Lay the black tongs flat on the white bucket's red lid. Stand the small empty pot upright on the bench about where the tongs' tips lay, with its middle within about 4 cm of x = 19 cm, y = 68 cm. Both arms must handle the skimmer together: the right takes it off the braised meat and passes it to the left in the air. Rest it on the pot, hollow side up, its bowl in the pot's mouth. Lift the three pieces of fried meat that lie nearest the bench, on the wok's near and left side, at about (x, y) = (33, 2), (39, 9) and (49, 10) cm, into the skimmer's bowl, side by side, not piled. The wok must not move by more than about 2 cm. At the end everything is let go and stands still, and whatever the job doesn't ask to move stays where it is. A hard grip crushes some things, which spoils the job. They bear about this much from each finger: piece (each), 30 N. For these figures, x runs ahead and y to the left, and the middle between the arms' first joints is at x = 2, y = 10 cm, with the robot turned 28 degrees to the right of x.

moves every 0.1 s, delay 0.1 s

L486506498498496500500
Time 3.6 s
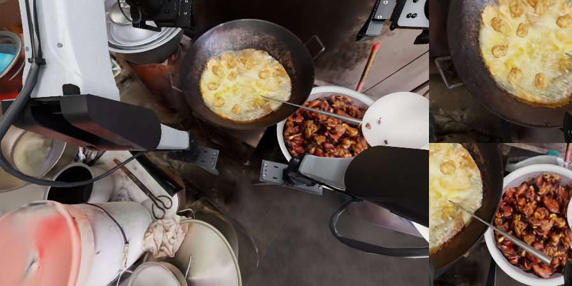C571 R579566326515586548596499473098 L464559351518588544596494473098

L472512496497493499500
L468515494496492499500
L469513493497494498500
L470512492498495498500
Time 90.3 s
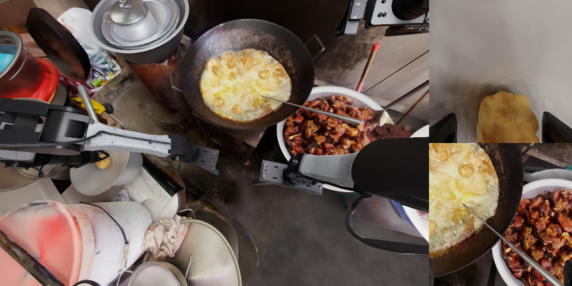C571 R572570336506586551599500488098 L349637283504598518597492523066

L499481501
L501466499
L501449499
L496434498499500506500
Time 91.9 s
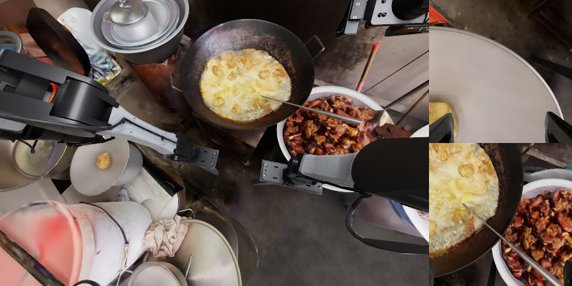C571 R572570336506586551599500488098 L374614300508598518599491505070

L527486519500509504500
L532489520500509503500
L537489524500510503500
L526488518500507503500
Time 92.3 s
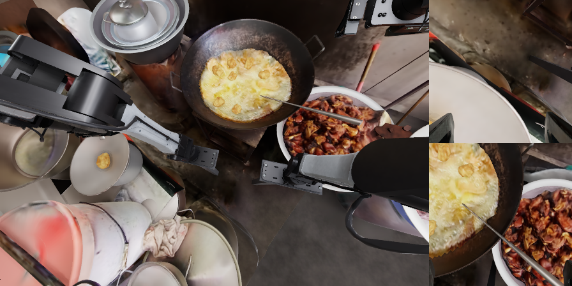C571 R572570336506586551599500488098 L385612306509598518600492496070

L526490517500507503500
L532493518500507502500
L539493521500508502500
L528492516500506503500
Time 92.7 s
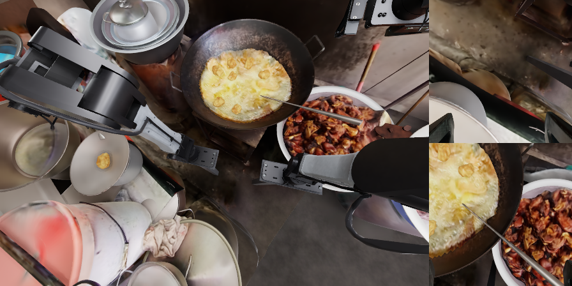C571 R572570336506586551599500488098 L394611312510598517599492487070

L528493515500505503500
L532495516500506502500
L538495519500507502500
L527495514500505503500
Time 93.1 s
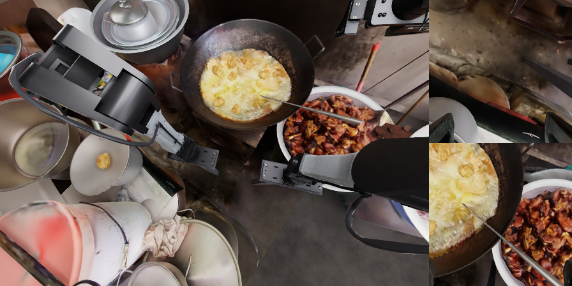C571 R572570336506586551599500488098 L405610318511598517597493479070

L528496514500504502500
L532498515499505502500
L538498518499506502500
L527497512500504503500
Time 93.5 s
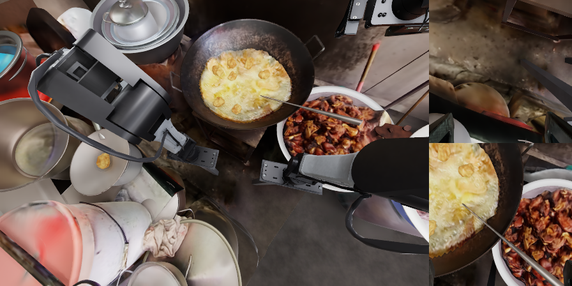C571 R572570336506586551599500488098 L416610324512598516595493470070

L526498511500503503500
L530499512499504503500
L537499515499506503500
L525499510499503503500
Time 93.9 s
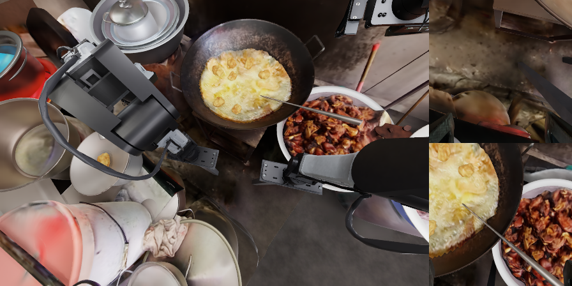C571 R572570336506586551599500488098 L426610330513598516592493463070

L525500510499502503500
L528501512499503503500
L535501514499505503500
L524500509499502504500
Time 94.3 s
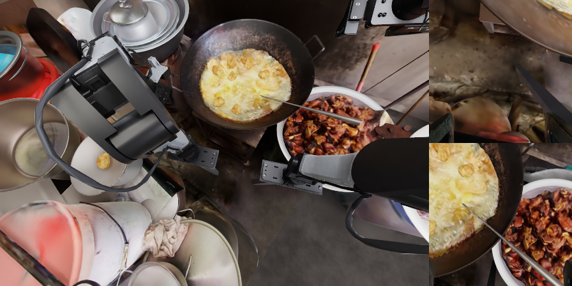C571 R572570336506586551599500488098 L437611335515598514589493456070

L524502509499501504500
L527504511500502504500
L533506514500504504500
L522505508499502503500
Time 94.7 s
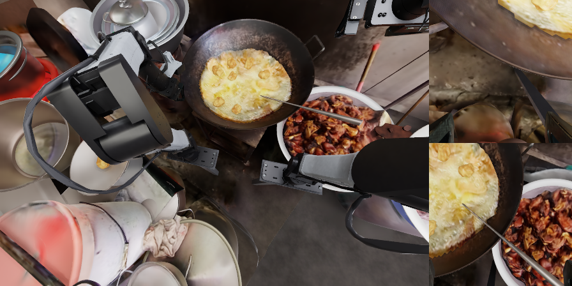C571 R572570336506586551599500488098 L447612341515598514586495449070

L521509508498501503500
L524514511498502503500
L531518513498504503500
L521513507498502503500
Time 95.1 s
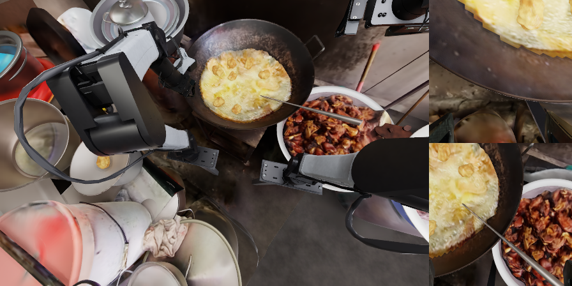C571 R572570336506586551599500488098 L457615346516598514583495444070

L519516506498501504500
L521520510499502504500
L526526511498504504500
L517521505498502504500
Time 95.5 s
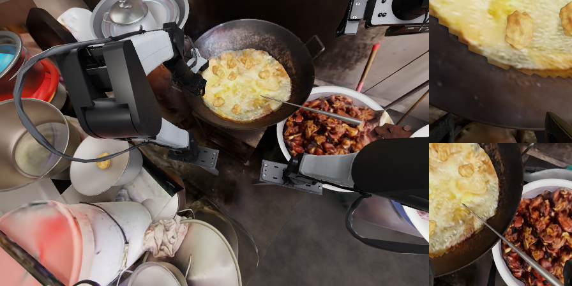C571 R572570336506586551599500488098 L466621351516598513580495440070

L515522504498501504500
L516526507499502504500
L519531507499503504500
L513525502498502504500
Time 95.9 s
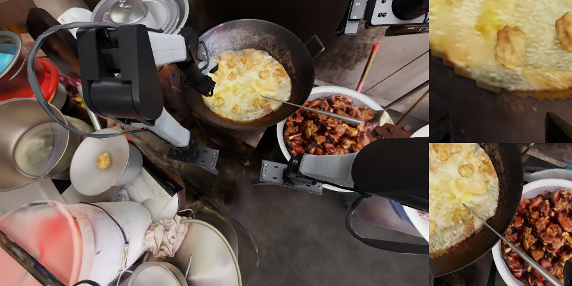C571 R572570336506586551599500488098 L473630354517598512577495437070

L511521502499501504500
L509518504500501504500
L509518502499501504500
L506516500499501504500
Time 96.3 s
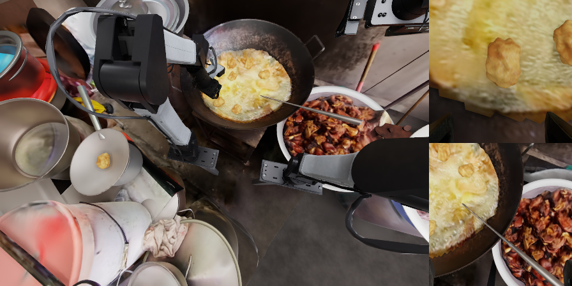C571 R572570336506586551599500488098 L477636356517598511576494435070

L505513501500501504500
L504510501500501504500
L503509500500501504500
L502508501500501504500
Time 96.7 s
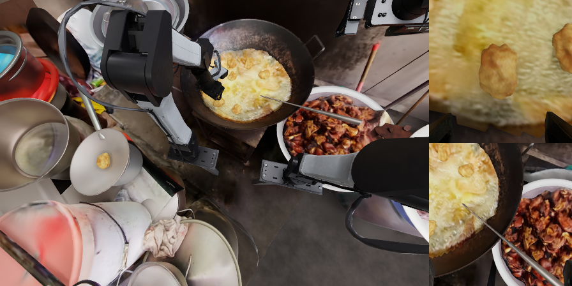C571 R572570336506586551599500488098 L480640357517598510575494434070

L502508502500501504500
L503508502501501504500
L502505503501501504500
L500502502501500504500
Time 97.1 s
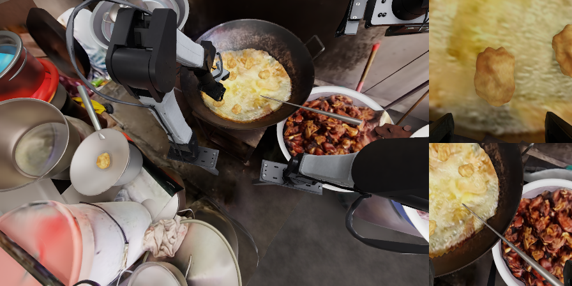C571 R572570336506586551599500488098 L481642357517598510574494434070

L498501501501500504500
L499500502502500504500
L499499502502500504500
L499500501501500504500
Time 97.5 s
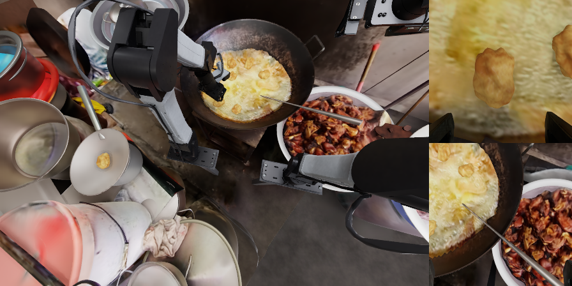C571 R572570336506586551599500488098 L481642357516598510575494434070

L498499501
L498499502
hold
hold
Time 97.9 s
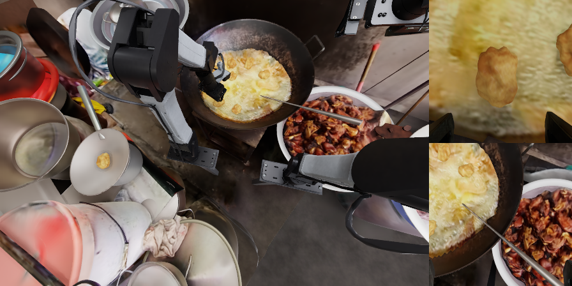C571 R572570336506586551599500488098 L481642357513599511575497434070

hold
hold
hold
hold
L501499501
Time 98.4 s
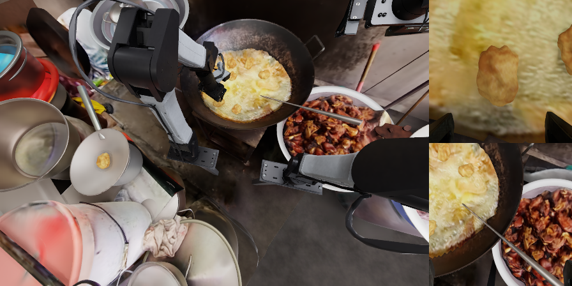C571 R572570336506586551599500488098 L481642357513599510575497434070

L501499501
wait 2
L501514502
L500530504
L499531502
L498532496498500500505
